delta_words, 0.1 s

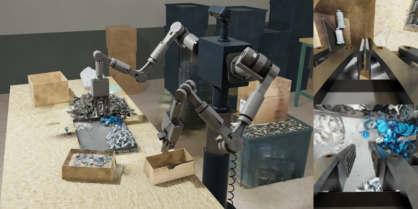R -318 767 1960, 0 100 -9, 91 4 41, 26. L 35 743 1449, -18 92 36, -41 -40 82, 3. Camera 845, 0 34 94, 100 0 0

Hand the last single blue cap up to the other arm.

R left 2 down 27 away 7 tipaway 1 cw 4 tipright 2 open 1 L left 2 up 1 away 1 tipaway 0 close 3
